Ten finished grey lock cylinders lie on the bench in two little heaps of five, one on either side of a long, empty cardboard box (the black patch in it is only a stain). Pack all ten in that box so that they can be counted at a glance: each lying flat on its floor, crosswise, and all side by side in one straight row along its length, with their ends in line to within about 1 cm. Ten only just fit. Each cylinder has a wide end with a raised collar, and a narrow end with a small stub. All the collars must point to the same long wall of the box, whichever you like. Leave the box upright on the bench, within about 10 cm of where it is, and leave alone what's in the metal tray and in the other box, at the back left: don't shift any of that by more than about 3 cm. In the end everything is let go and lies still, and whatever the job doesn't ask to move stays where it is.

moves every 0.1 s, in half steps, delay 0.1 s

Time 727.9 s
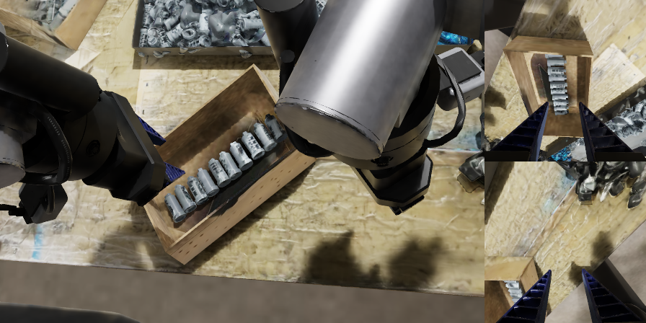C568 R493654284501600500553500415045e551578254 L434654294509599505447500585045e368560267

L391502488492498513500
L412502490493498511500
L453500496497500506500
L488500500
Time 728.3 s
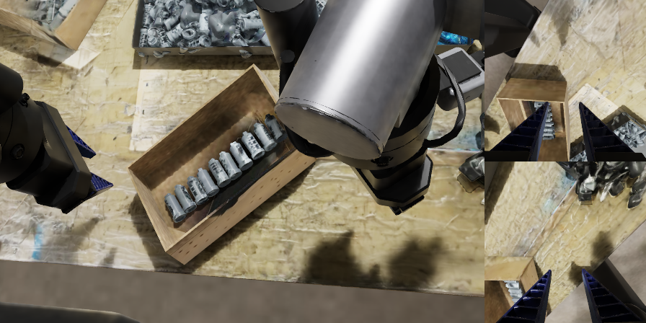C568 R493654284501600500553500415045e551578254 L414654292500600500447500585045e357562261

hold
hold
hold
hold
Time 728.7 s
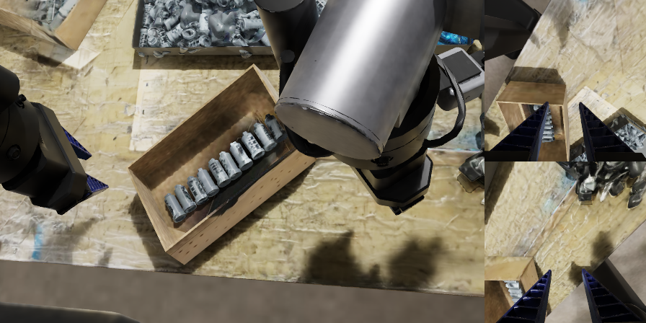C568 R493654284501600500553500415045e551578254 L413654292500600500447500585045e356562261

hold
hold
hold
hold
